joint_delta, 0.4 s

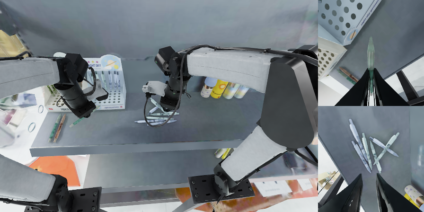R joints 27 92 67 -54 -1 -45, 285 -98 105, 16 12 -98, 94 -31 12, 29. L joints -9 88 58 -52 -3 40, 287 213 83, 16 3 -99, -74 -66 -14, 9. Camera -84 -1 565, 62 -11 -77, -11 -99 5

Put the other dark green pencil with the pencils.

R628678661499486444501 L727553532517532266491
